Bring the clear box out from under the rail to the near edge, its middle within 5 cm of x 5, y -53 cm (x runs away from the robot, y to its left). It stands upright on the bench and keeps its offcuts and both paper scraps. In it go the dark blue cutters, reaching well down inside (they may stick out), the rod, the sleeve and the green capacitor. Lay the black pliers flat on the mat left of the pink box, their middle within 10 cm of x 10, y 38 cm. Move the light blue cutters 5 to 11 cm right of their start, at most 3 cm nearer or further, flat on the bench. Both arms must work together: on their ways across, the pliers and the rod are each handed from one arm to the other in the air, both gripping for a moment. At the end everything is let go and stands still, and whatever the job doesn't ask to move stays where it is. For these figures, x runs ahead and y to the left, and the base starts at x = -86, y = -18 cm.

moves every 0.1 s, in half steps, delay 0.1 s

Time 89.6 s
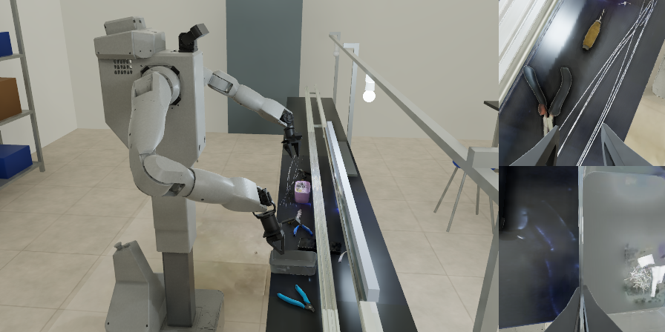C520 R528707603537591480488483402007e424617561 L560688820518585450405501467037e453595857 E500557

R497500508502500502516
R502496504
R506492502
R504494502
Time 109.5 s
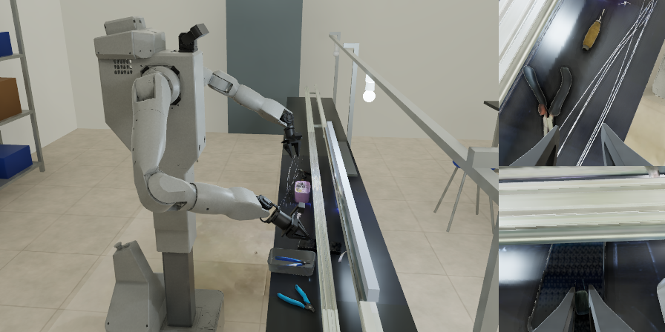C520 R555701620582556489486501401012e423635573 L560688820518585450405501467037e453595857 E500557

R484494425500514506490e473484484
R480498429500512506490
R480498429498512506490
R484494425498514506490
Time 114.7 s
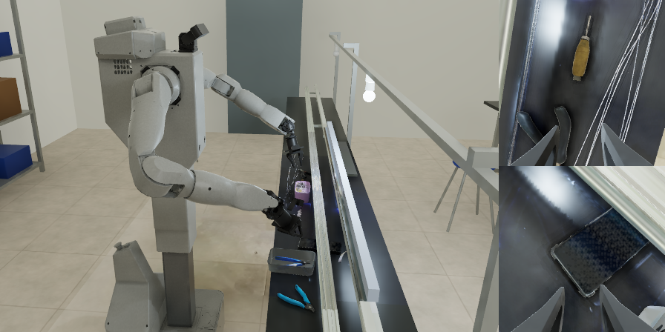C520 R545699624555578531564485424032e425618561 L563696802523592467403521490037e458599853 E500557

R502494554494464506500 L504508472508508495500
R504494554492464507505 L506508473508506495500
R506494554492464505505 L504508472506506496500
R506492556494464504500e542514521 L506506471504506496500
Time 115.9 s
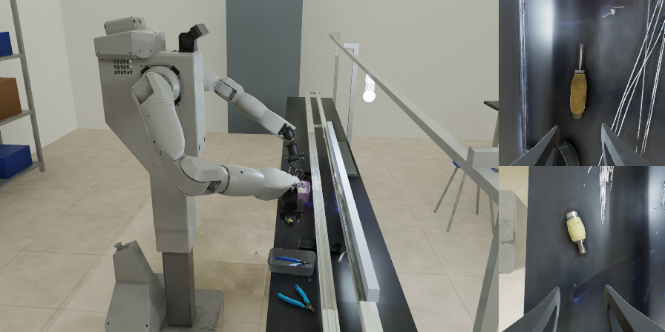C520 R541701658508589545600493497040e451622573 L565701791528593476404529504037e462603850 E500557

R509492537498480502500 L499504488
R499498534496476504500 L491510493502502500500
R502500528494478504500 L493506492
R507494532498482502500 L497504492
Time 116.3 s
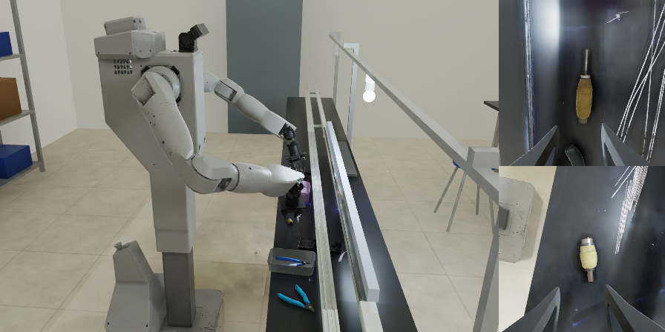C520 R541701665498590543599496514040e459623578 L566700790529593477405531505037e462605849 E500557

R504494530498484502500 L499502492
R500498522498486502500 L500502494
R501500514498490502500 L500502496502502500500
R501500512498492502500 L500502496
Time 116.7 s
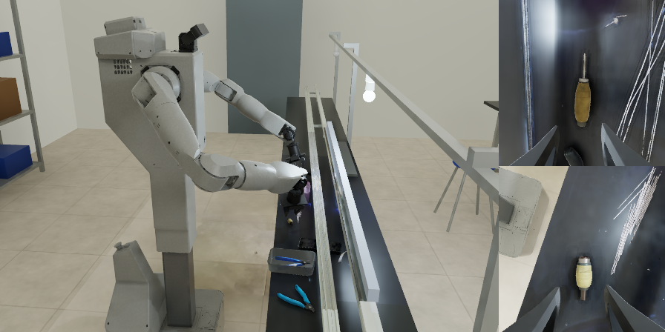C520 R541701671492591541597497525040e464623582 L565701789529593477405531506037e463605849 E500557

R501498512498490502505 L499502492
R499498514498490502505 L501502492502500498500
R501498514498492500500 L502500494
R503498508 L500500496
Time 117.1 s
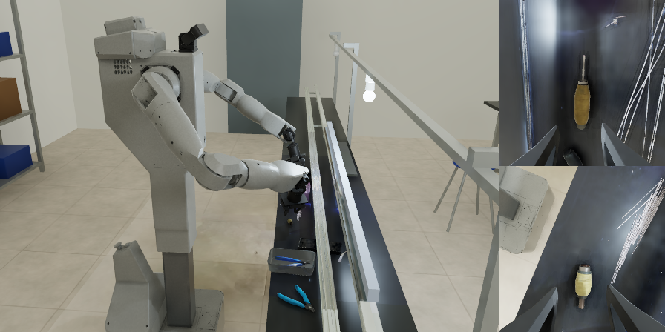C520 R541701673488591539595499531044e467623585 L565701788529593478405531506037e463605848 E500557

hold
hold
R500500496
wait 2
R500508498512508505500 L504512498510502499500
R500516496525516508500 L510524497522504496500
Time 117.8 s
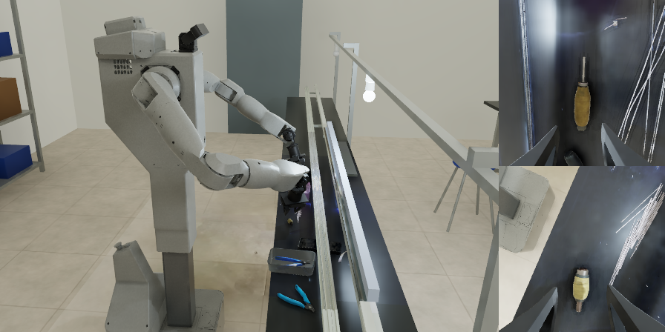C520 R542700675487590541595499532044e467624585 L566702789530593480406532508037e464606848 E500557

R497528492529520510495 L509532489520504498500
R489536489525518510495 L511526483512502499500
R489528489515512507500 L509514493
R492524495504504504500 L508508501
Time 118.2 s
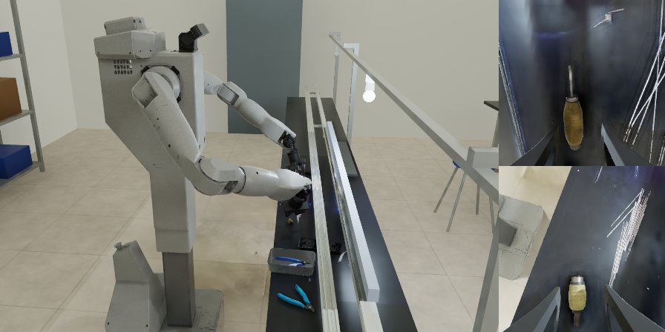C520 R541706674488581557598500520039e463627585 L566709785530595489406531514037e467609845 E500557

R498516498 L506508504
R506510502 L506510506
R502512502 L506508505502500500500
R500510502 L504506498
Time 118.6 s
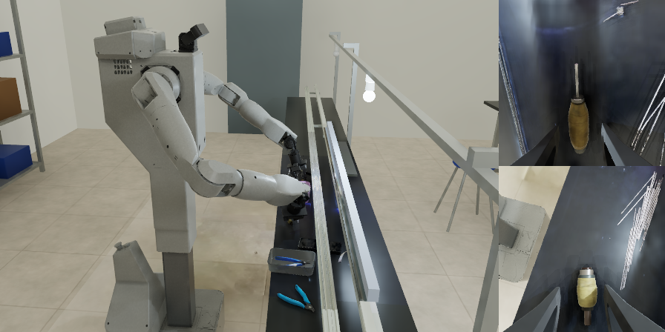C520 R541708672488581557598500520039e461629585 L567709787531595490406532513037e468610844 E500557

R500510504 L502508496
R500512504 L502510500
R500512504 L504508502
R498506504 L502504504
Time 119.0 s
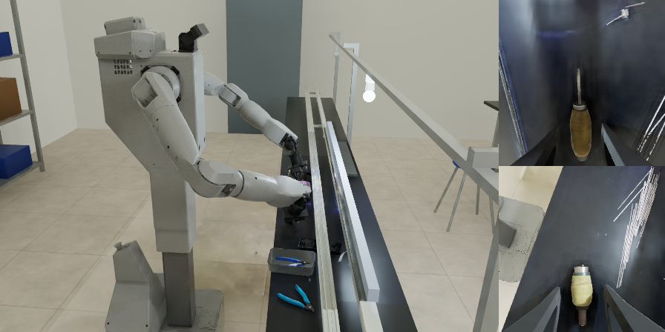C520 R542710672489581557598500519039e462629586 L568711786531595491406532513037e469611843 E500557

R498502504
R498500502500500500461 L500502502500500500463
R498500502500500500461 L500502502500500500463
R498500502500500500476 L500502502500500500477
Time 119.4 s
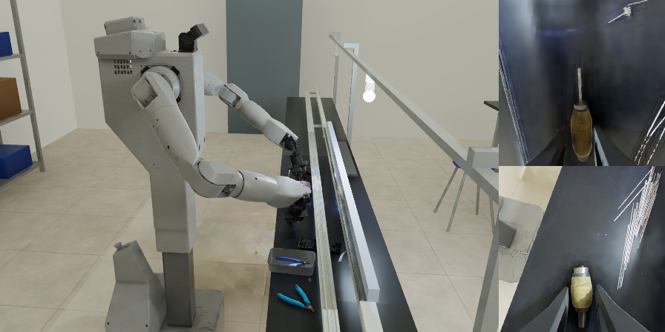C520 R542710672489581557598500519022e462629586 L568711786531595491406532513020e469611843 E500557

R500500502500502500482 L500502500500500500483
R500500502500502500482 L500502502500500500483
R500500502502500500482 L500502500500500500483
hold
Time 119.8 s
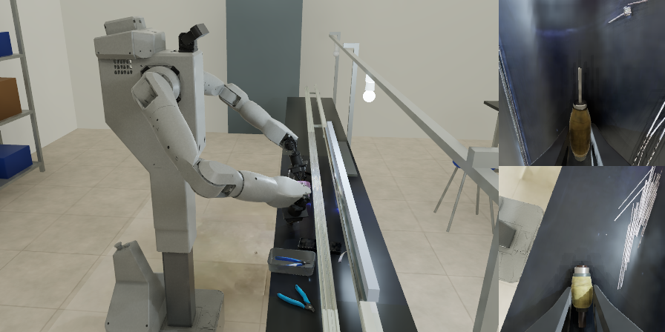C520 R542710672489581558598500519019e462629586 L568711786531595490406532513018e469610843 E500557

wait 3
R498478500 L488480501
R498454500 L478460504
R501440488500502500490 L468440497
R506436475500504500490 L464434505
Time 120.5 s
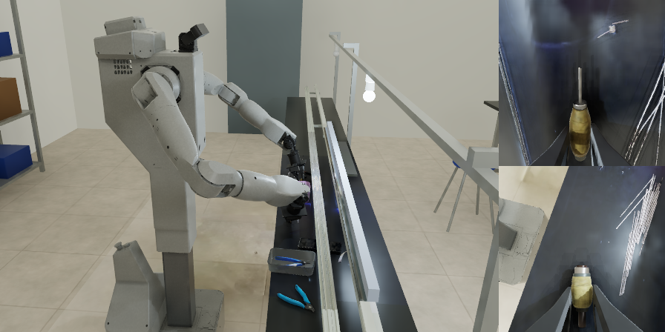C520 R540707674488580558598500520019e461629585 L565708784530595490406532515018e467609844 E500557

R516448447498518498490 L467436489500500496490
R514466429498532500490 L467440469497504492490
R509486415498536500490 L464456451495508488490
R497502416498532504490 L465470445495510488490
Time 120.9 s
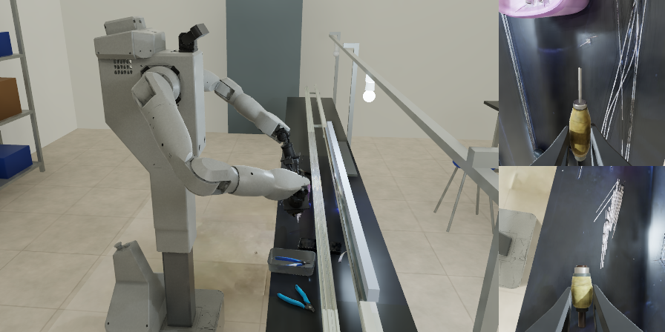C520 R545697666499580560600498505019e457625578 L558697781533594489407535515018e462604850 E500557

R494504418498532504490 L467478440495510488490
R498500422498532502490 L465482439495510488490
R502494422498532502490e449490470 L467484434495512488490
R504496417498532502490e450492474 L469484432495512488490
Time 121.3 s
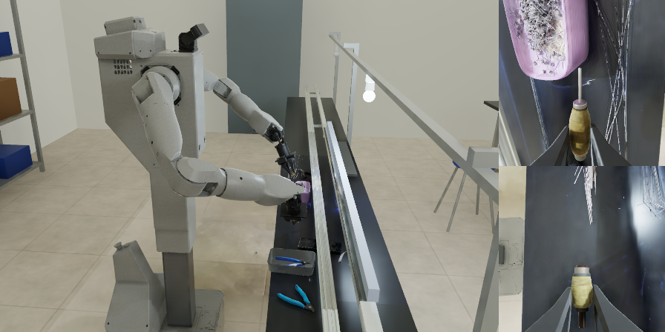C520 R545699649513581557598499479019e446622571 L551693767541589482413545522018e460604850 E500557

R502498422500532502490 L477484434495510486490e495520492
R496502422500532502490 L478484429495510486490e497524490
R494502424498530504490 L474492424495510490490
R496500422498530504490 L472496420495510492490
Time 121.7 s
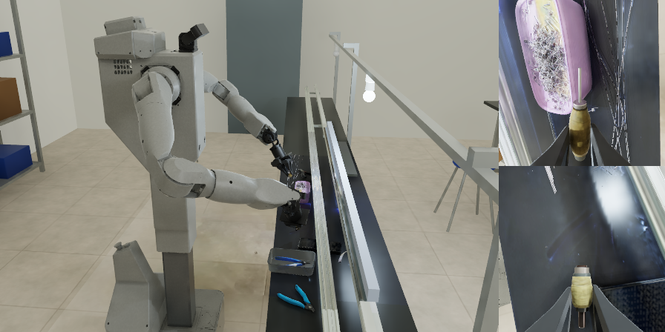C520 R546699637524581554592499460019e439620567 L548691757547585478418552525018e459607849 E500557

R504494421500532502490 L486488421493510489490
R506492421500532500490 L490486421493510489490
R502496422498532500490 L488490423495510488490
R498500424498532502490 L488492421495510488490
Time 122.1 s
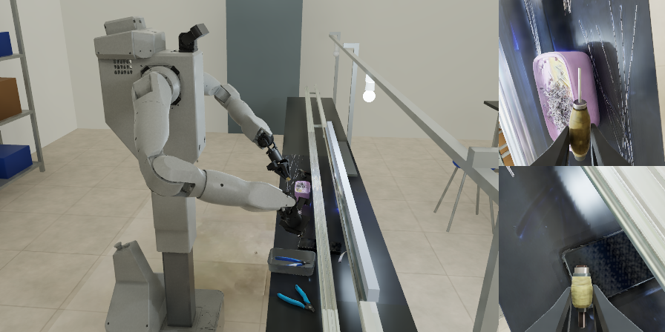C520 R548698622537580547580499440019e432618563 L546689742552581472425559529018e462612845 E500557

R496500426500530504490 L488494419495510490490
R500496426500532502490 L490492419493510489490
R504494421500532500490e469494492 L492488420493510489490e511540467
R500498422500530502490e471496494 L490492423495510488490e509540465
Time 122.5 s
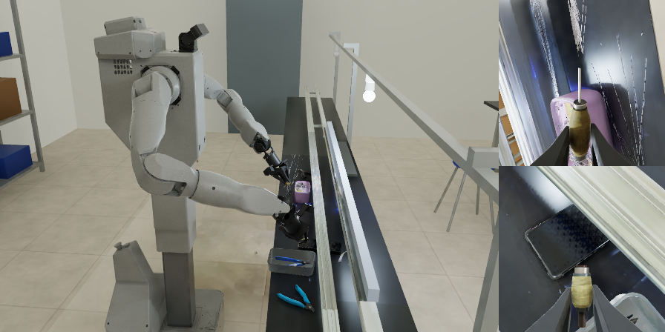C520 R549697608546580538564499423019e426616560 L544689728556575466432566532018e466618840 E500557

R496506426500532504490 L486496421495510490490
R494510426498532504490 L486498421493510491490
R494504454500518502490 L496492450495506492490
R501506466500512502490 L499492462497504492490
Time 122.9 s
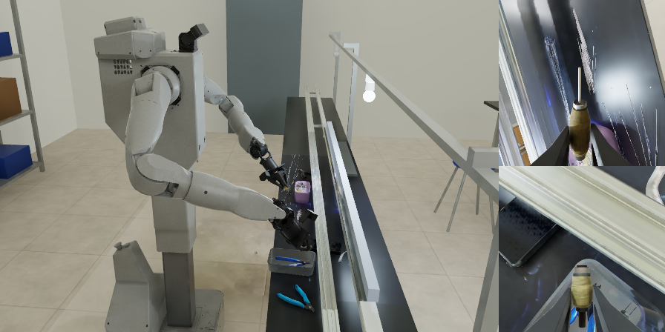C520 R549699596552581527547500412019e422616560 L541689713558570459439571534018e469625833 E500557

R506512469500514500490 L499492460497506492490
R508512469500514500490 L499494460498506494490
R503508482502508500490 L497494468
R502512496 L498492474498502496490e497518484
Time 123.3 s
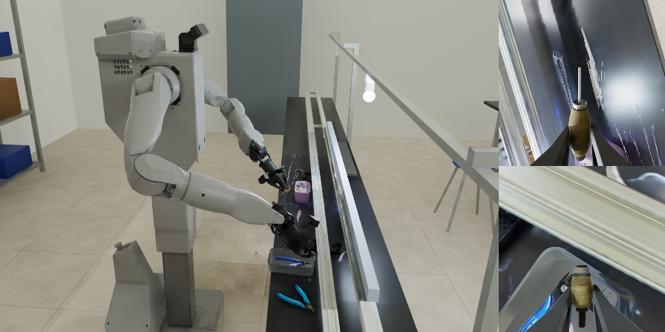C520 R550700588555581521538498408019e421616560 L540689706559567456442574535018e470628829 E500557

R502516500 L500492478498502494490e495518486
R506514500 L500494478
R506510500 L492500481500502498490
R504508500 L497498482500504498490
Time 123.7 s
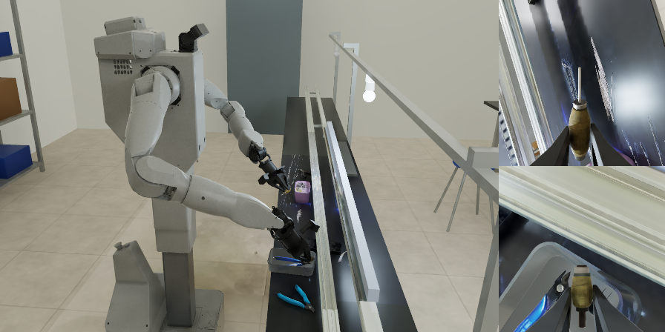C520 R550705587555581521537499407019e421618561 L540688701561565454446576536018e471630826 E500557

R506506500 L501494484498502496490
R506508500 L501494486
R506506500 L501494486
R506500502502498500514 L499496492
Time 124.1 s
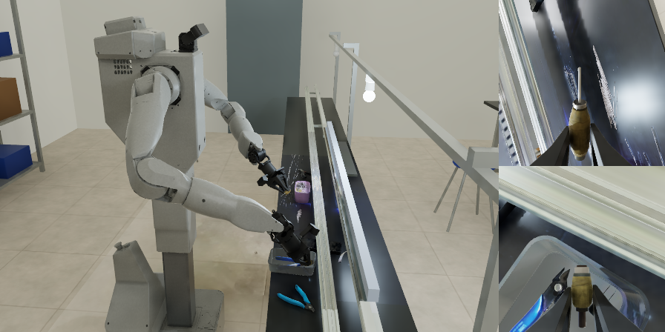C520 R550707587554581521537499407019e422619562 L540687699561563453447577535018e471631825 E500557

R506492502500498500511
R508490497500500498509 L502496502
R506490500 L502496502
R504492500 L502496502
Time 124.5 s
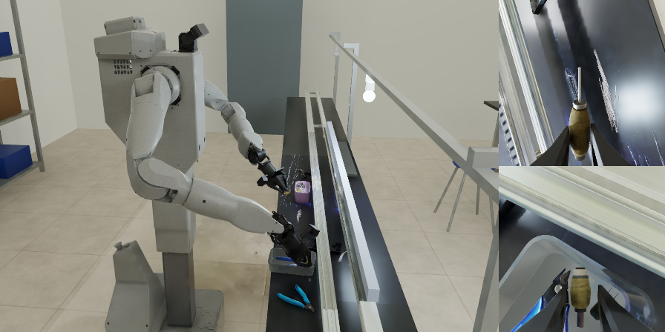C520 R550708587554581521537500407028e422620562 L540687698561563453447577535018e472632824 E500557

R502494500
R504494498
R502496500
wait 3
R498472500 L500500480498504496490
R496446500 L499500458495506492490
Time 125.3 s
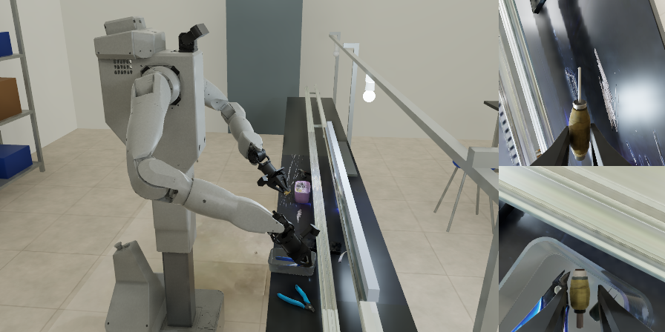C520 R550707587554581521537500407028e422619562 L541687698562563453448578535018e472632824 E500557

R487432511500496500500 L497498438491508491490
R481432510496496500500 L494498428491508493490
R468452529496490504500 L494498426491508493490
R456472548496484506500 L494500428491508491490
